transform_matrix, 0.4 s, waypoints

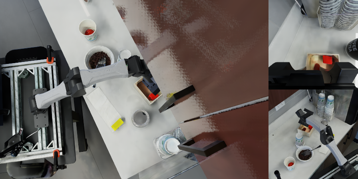R 598 47 79, 53 -39 -76, -78 -57 -25, 51. Camera 444 -199 1246, 3 19 -98, 99 -12 1
matrix: 0.338 -0.781 0.526 0.598 -0.721 -0.574 -0.389 0.047 0.605 -0.247 -0.757 0.079; gripper: 0.051

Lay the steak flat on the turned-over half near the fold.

matrix: 0.372 -0.793 0.482 0.595 -0.717 -0.576 -0.394 0.049 0.590 -0.199 -0.783 0.045
